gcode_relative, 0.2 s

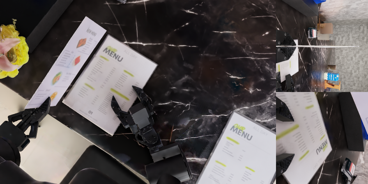R 339 201 18, 36 80 -49, 91 -41 0, 70. L 155 339 194, 98 2 -20, 2 -100 0, 2. Camera 173 10 1172, 17 13 -98, 61 -79 0

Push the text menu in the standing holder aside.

T1 G91 G1 X-0.6 Y10.4 Z-0.2 A0.0 B0.1 C-0.1 S70.5
T2 G91 G1 X0.0 Y0.0 Z0.0 A0.0 B0.0 C0.0 S0.0
